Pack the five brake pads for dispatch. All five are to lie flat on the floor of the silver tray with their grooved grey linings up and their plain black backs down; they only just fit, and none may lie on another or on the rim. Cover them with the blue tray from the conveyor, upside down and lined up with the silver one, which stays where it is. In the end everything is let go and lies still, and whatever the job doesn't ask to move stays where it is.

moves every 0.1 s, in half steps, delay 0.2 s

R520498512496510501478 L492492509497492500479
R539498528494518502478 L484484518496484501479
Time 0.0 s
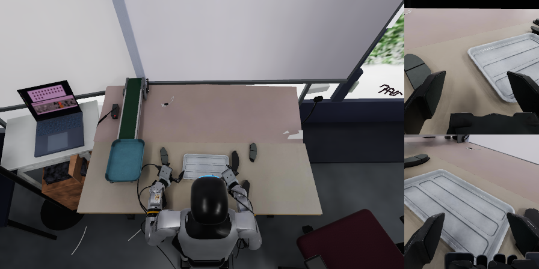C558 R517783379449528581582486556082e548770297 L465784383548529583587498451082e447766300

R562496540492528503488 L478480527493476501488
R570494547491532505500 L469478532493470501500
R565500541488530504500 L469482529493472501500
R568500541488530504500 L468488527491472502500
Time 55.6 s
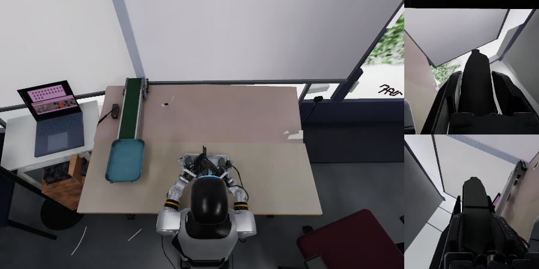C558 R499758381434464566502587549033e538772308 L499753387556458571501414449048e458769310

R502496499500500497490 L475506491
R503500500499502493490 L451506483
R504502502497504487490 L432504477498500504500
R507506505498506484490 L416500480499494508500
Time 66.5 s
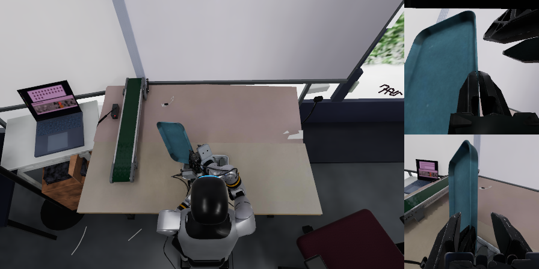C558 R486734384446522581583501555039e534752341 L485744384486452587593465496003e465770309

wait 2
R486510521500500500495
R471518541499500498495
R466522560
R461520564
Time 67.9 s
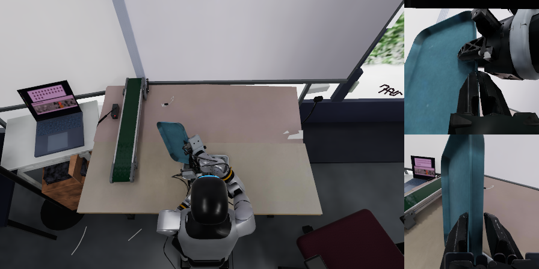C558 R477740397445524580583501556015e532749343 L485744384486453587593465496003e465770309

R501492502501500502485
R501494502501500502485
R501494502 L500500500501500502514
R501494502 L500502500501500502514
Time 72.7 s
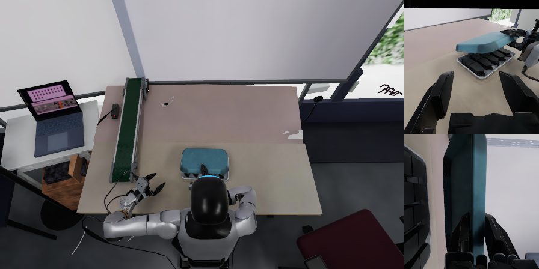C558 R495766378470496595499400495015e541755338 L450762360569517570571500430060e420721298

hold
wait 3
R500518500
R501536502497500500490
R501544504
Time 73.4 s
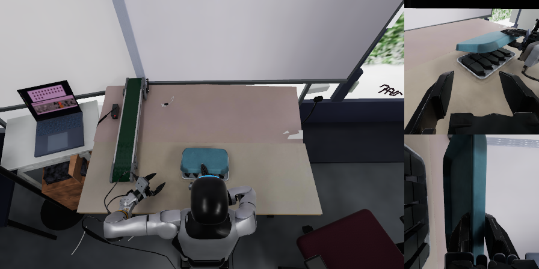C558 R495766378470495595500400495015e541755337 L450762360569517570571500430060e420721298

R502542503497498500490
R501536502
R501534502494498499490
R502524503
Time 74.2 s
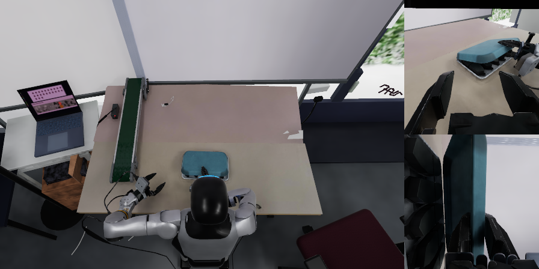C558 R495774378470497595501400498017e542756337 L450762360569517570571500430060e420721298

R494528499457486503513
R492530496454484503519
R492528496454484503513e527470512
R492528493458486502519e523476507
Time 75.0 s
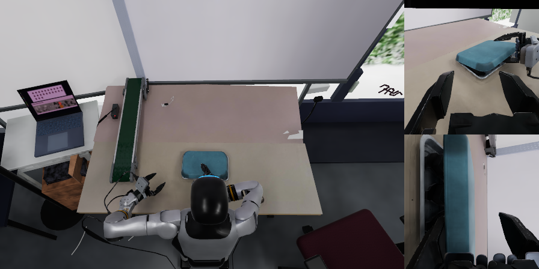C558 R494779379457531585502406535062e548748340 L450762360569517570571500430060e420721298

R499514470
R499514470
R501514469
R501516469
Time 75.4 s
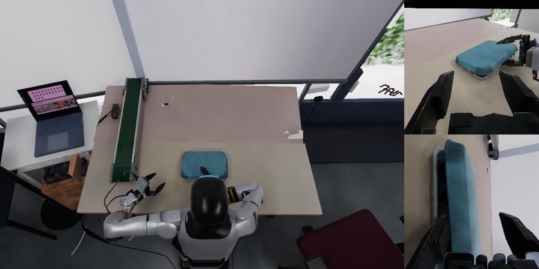C558 R493781374456531584503407536062e548750339 L450762360569517570571500430060e420721298

R501516469
R501516469
R500516467
R500514477
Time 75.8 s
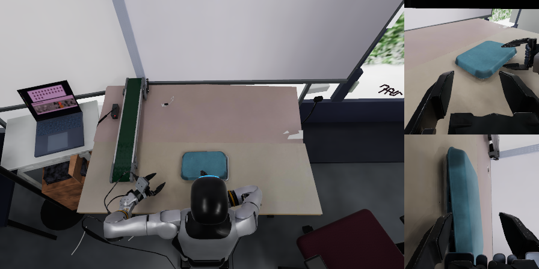C558 R493782370456531584503407536062e548753337 L450762360569517570571500430060e420721298

R502512486496500495500
R501510492
R502510493495500497500
R511504489493494498500
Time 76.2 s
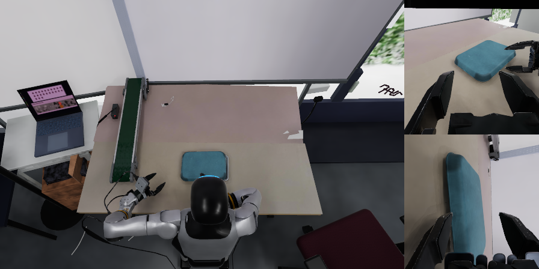C558 R493783367457531585503407535062e548754336 L450762360569517570571500430060e420721298

R522500483493488498500
R515502480494488499500
R510500480494488499500
R511498481497488500500
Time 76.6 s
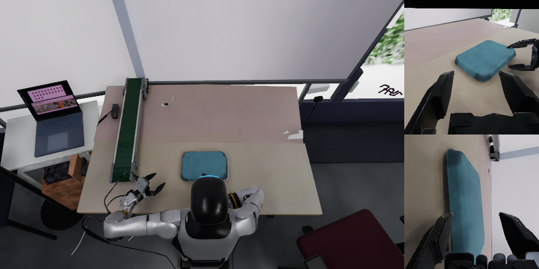C558 R497782366454532583501407536062e551752336 L450762360569517570571500430060e420721298

R515496483497488500500
R512500483496490498500
R510500484496490498500
R510500484496490498500
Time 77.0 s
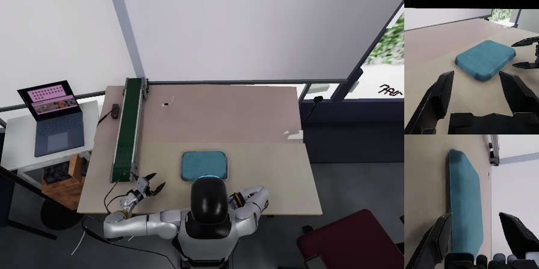C558 R498780364449532580499407536062e555749337 L450762360569517570571500430060e420721298

R512500486497490500500
R507502487494492499500
R504506489496496498500
R501508492
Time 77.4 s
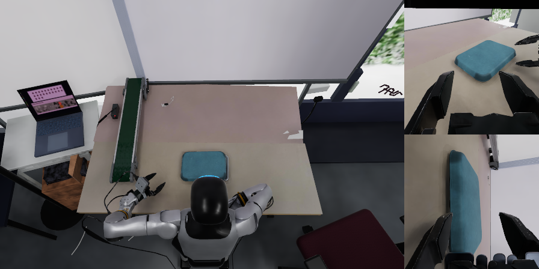C558 R501779363446532578498407536062e557746337 L450762360569517570571500430060e420721298

R502508496
R502506496
R502508496
R502506496
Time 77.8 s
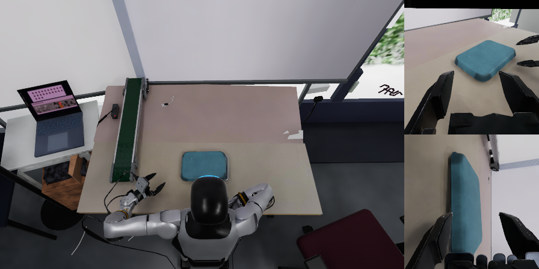C558 R500779362445532577497407537062e558745337 L450762360569517570571500430060e420721298

R502506496
R502504499
hold
hold
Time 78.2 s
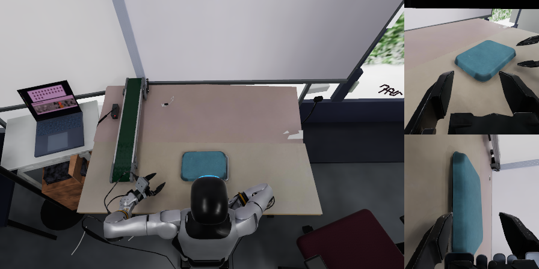C558 R501780362445533577496407537062e558746337 L450762360569517570571500430060e420721298

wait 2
R493506508499508498500
R487512515499516498500
R481520525498526497500
R486518534499532496500
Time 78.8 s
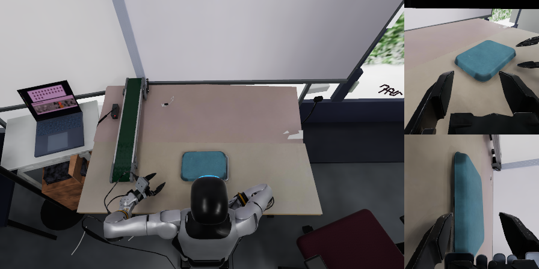C558 R499781362447535577497408540062e555748336 L450762360569517570571500430060e420721298

R490514533501528494500
R499510531501522494500
R503508526502512496500
R503506523502506499500
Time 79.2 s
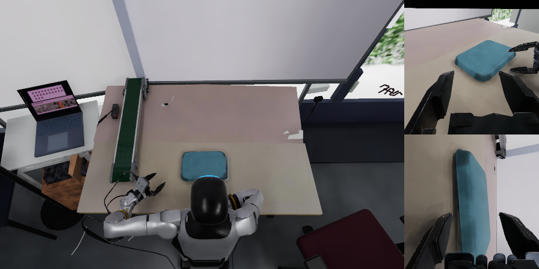C558 R496784366460537584501408540062e549755335 L450762360569517570571500430060e420721298

R502504522
R499502521
R499500521
R499498521
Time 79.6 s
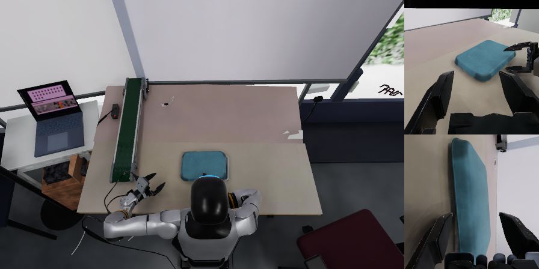C558 R496785369462537585502408540062e547755336 L450762360569517570571500430060e420721298

R500498516
R499498508
R500490503
R500484503507500499500
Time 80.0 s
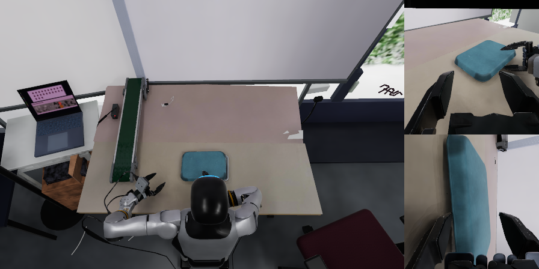C558 R496786372462537585502409541062e548754337 L450762360569517570571500430060e420721298

R500476503510500500500
R498472504514502502500
R496466501521502501500
R498462501528502501500
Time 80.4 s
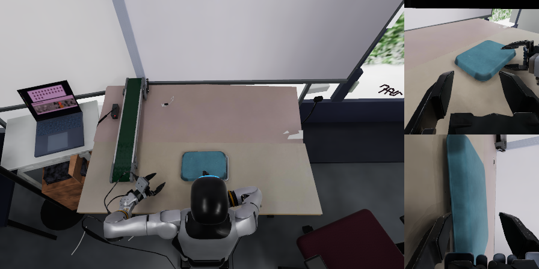C558 R497784371463535586500407538062e547754336 L450762360569517570571500430060e420721298

R497460500534500501500
R498462497537500502500
R498466497537500499500
R499470498537500499500e489510496
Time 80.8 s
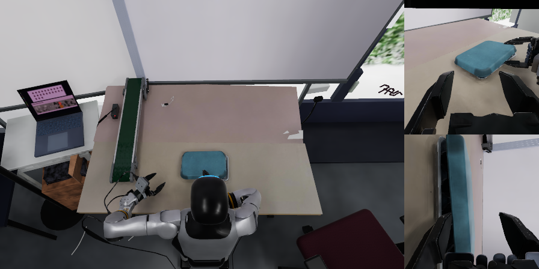C558 R497779371463520591501402521062e546756335 L450762360569517570571500430060e420721298

R499472498539500498500
R500476497537500499500
R498476497538500500500
R498478497538500500500
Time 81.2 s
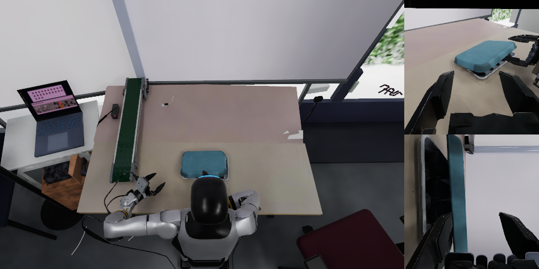C558 R497775370463501593499400501062e545758334 L450762360569517570571500430060e420721298

R498478497538500500500
R499480496538500500500e497520477
R498484497526500500500e500516480
R497488500516500500500
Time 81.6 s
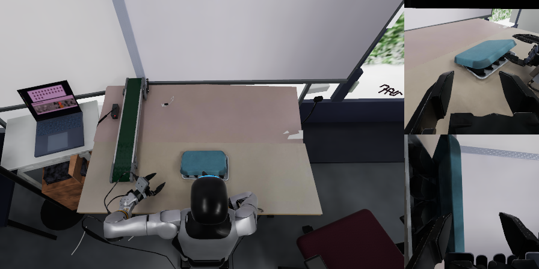C558 R497772370463482591499402480062e544760332 L450762360569517570571500430060e420721298

R495486504508500501500
R498492501
R498494501
R498494501
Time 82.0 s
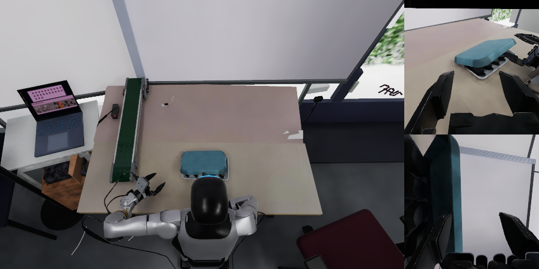C558 R496771370463477590498403474062e544761330 L450762360569517570571500430060e420721298

R498496501
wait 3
R500498510
R499498518
R501500524
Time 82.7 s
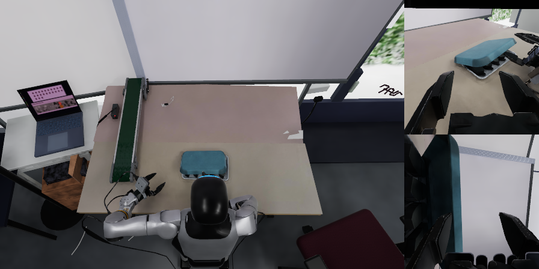C558 R496770370463475590499404473062e544761331 L450762360569517570571500430060e420721298

R503504526
R503506526493500501500
R504508525489500499500
R504508515490500500500e509500498
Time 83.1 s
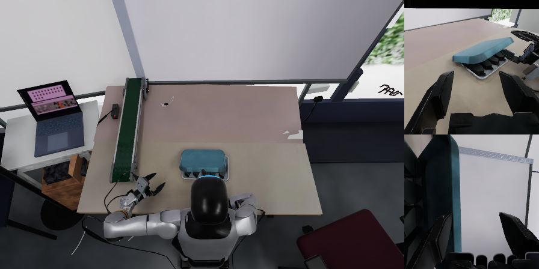C558 R495770374463475589500404473062e544760332 L450762360569517570571500430060e420721298

R503506510490500500500e509500495
R501500512491500502500
R500500513493500501500
R500500513491500502500
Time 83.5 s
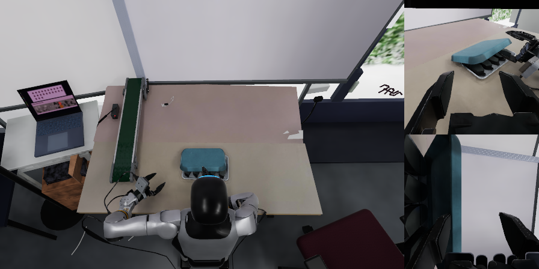C558 R496771377463480591499402479062e544759333 L450762360569517570571500430060e420721298

R501502514488500501500
R503504513491500502500
R502504506494500502500
R502504503
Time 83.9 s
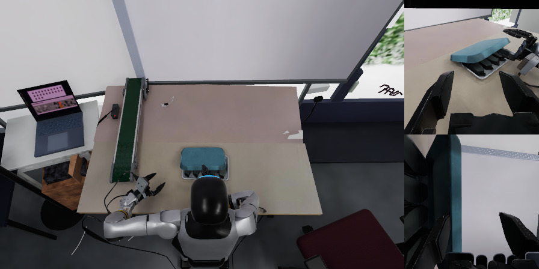C558 R496771379462484591500402482062e545758334 L450762360569517570571500430060e420721298

R504502505
R502502503
R502502503
hold
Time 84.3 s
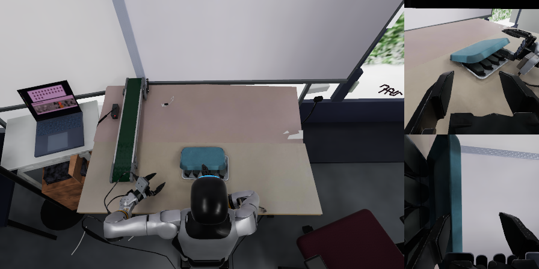C558 R496771379462484591500401483062e545758334 L450762360569517570571500430060e420721298

hold
hold
R502500499504502499500
R500498497509502498500
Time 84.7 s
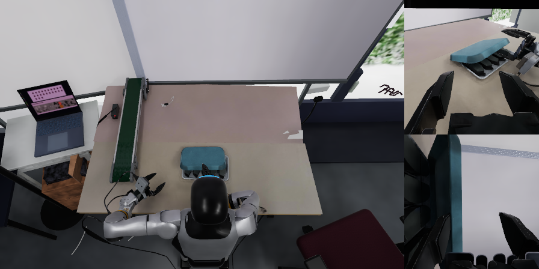C558 R496771379463485592500401484062e545758334 L450762360569517570571500430060e420721298

R502498496513502497500
R499496493516500498500
R499496493516500498500
R498498491514498499500
R498498491514498499500
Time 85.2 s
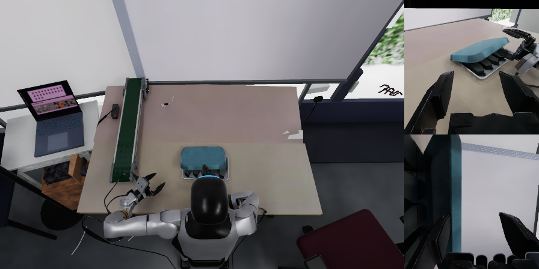C558 R497771379464479591498403477062e544759333 L450762360569517570571500430060e420721298

R497498490514498499500
R497494502512498499500
R498492514510498500500
R498492514506498501500
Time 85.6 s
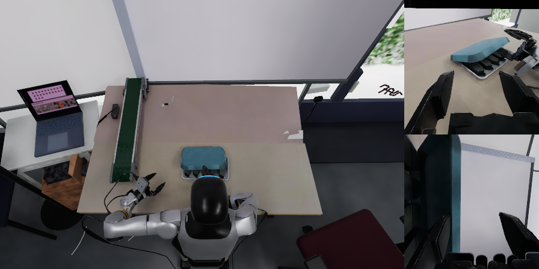C558 R497770379464472589498405470062e544759333 L450762360569517570571500430060e420721298

R499498511499500498500
R499500511493500501500
R499504511488500501500
R499506511486498501500
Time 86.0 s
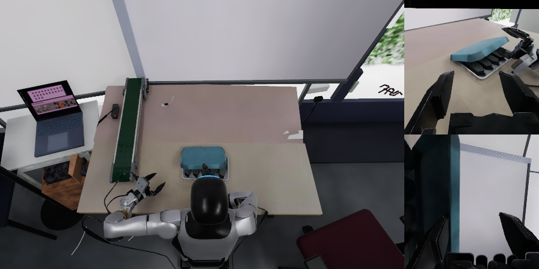C558 R496769381463472589499405469062e543758334 L450762360569517570571500430060e420721298

R499506511486498501500
R499504511486498501500
R497506510486500501500
R499504511486500501500
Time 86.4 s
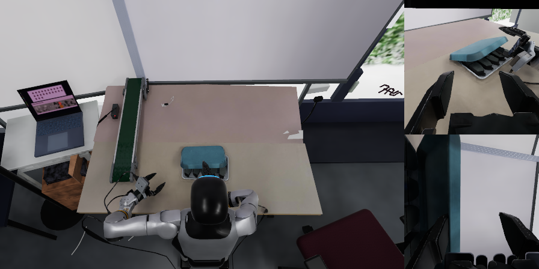C558 R497770383463479591499403477062e544757335 L450762360569517570571500430060e420721298

R501504507491500502500
hold
hold
hold
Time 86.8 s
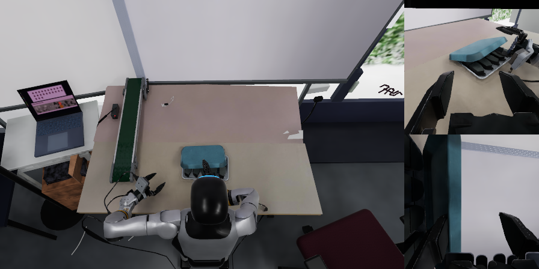C558 R497770385463484592499402482062e545756336 L450762360569517570571500430060e420721298

R499498506492498499478
R499494511484498500478
R496488518474494500487
R494486522467494500500
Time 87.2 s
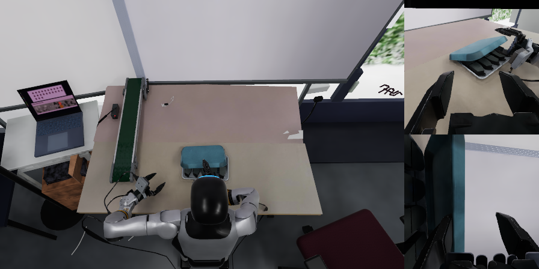C558 R497770386463487592499401486042e546754337 L450762360569517570571500430060e420721298

R494486522464494500500
R492486522463494501500
R493486523463494501500
R494484525464492503500
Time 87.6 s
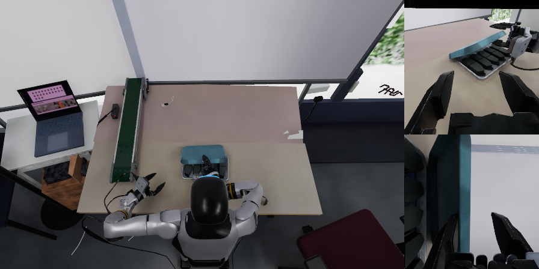C558 R496767390460506591498400506041e549746341 L450762360569517570571500430060e420721298

R493484526464492503500
R493484526464492503500
R492482529464494503500
R493482533464496503500
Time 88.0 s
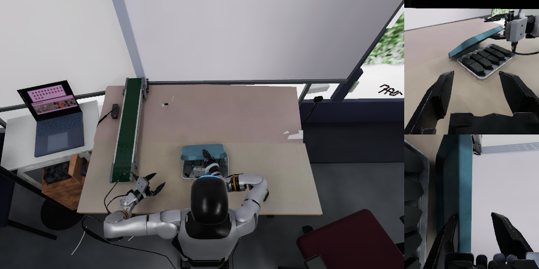C558 R496765395456526586497404527041e551737344 L450762360569517570571500430060e420721298

R496482537467498503500
R497484532471500502500
R501486524482500504500
R502490522490502503500
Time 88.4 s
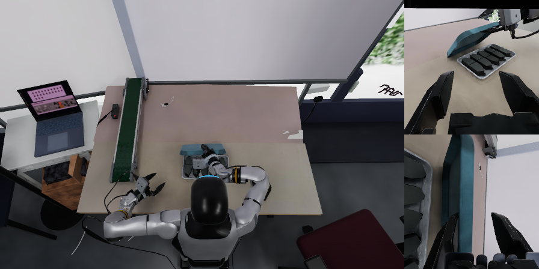C558 R494763399454543577496412547040e551730346 L450762360569517570571500430060e420721298

R499492521494502502500
R498492524496502501500
R498492524
R498494524498502501500
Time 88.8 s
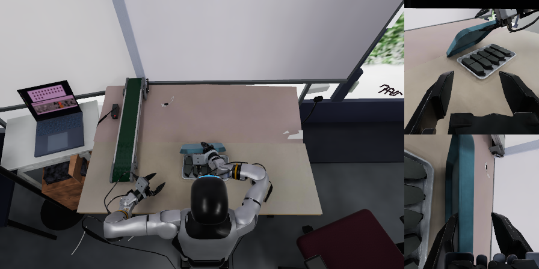C558 R494763402453548574496415553040e551728347 L450762360569517570571500430060e420721298

R498494524
R499492518
R501490514
R503488510
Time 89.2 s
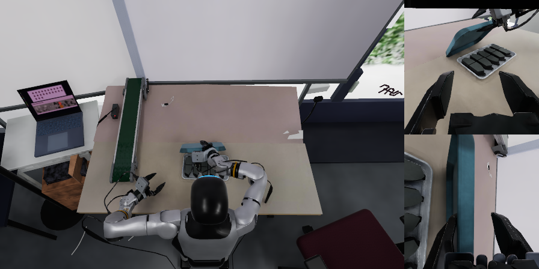C558 R493764404453550573496416555040e549728347 L450762360569517570571500430060e420721298

R503488510
R503488510
R503488510
R503490508
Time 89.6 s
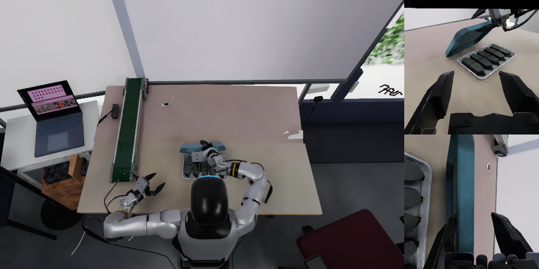C558 R493764404453550573496416554040e549728347 L450762360569517570571500430060e420721298

R501494504
R500496503
R500496503
hold
hold
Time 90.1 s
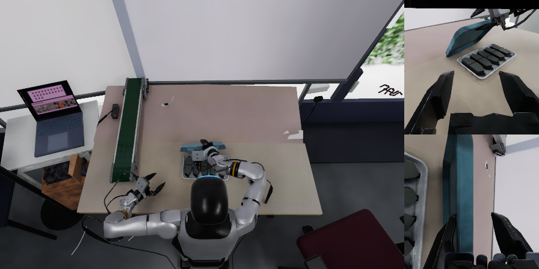C558 R494763405454549574496416553040e549728347 L450762360569517570571500430060e420721298

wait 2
R499500498501500502460
R499502498504500502460
R500504497508500501474
R501508494508498501487
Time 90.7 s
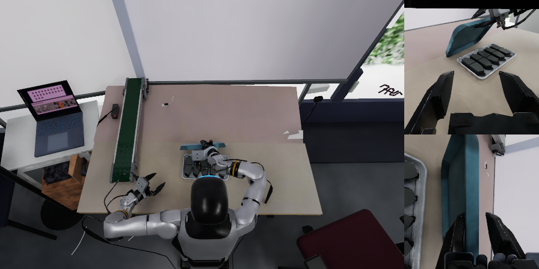C558 R494763406454548575497415552014e549728347 L450762360569517570571500430060e420721298

R499510493510498500487
R499512493511498501487
R501510494508498501490
R501508494
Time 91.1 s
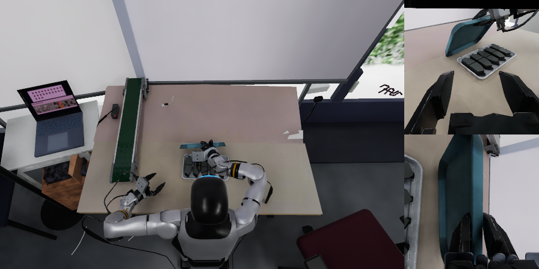C558 R494763406453542578498412547014e549729347 L450762360569517570571500430060e420721298

R501508494
R499506496
R502496483507500499490
R502486470513502500490
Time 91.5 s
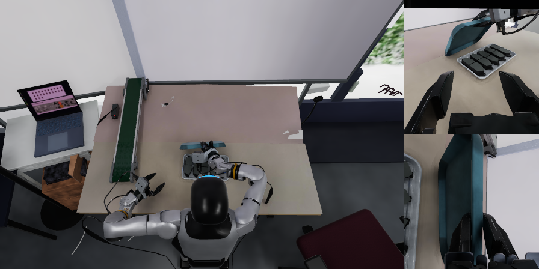C558 R494763405453540578498411545014e550730347 L450762360569517570571500430060e420721298

R504478454523506500490
R505476445530508499490
R508486435537510499490
R508494433543510500490
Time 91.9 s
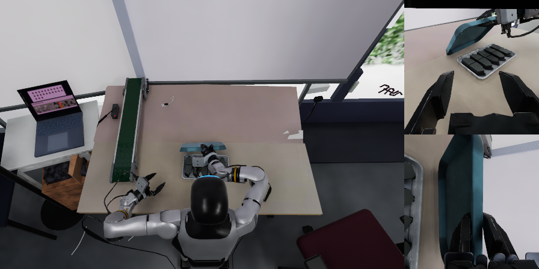C558 R494761398455532583498406535014e551733346 L450762360569517570571500430060e420721298

R507502431544510501490
R509504437540508499490
R507500454532506498490
R506504465526504497490
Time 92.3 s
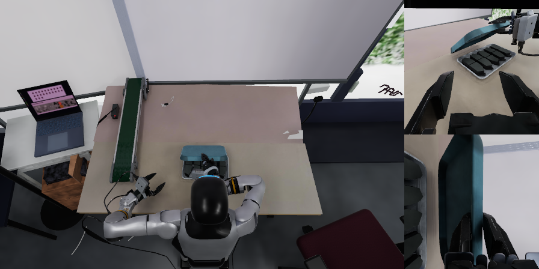C558 R495763387460513591501401514014e549743343 L450762360569517570571500430060e420721298

R502512470520502500490
R502520473517502499490
R502516476514502499490
R499512483509500498490
